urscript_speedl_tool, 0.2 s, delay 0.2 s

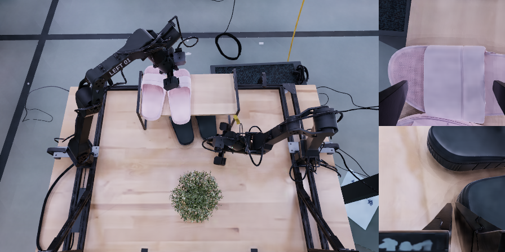R 71 1019 368, -72 61 32, 18 -28 94, 1. L -59 817 566, 41 91 4, 12 -1 -99, 79. Camera 1050, -1 92 40, 100 2 0

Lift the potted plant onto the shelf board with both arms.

speedl(in_tool([0.058, -0.009, -0.060, -0.01, 0.01, 0.02]), a=5) # right
rq_move(122) # right
speedl(in_tool([0.000, 0.000, 0.000, 0.00, 0.00, 0.00]), a=5) # left
rq_move(0) # left
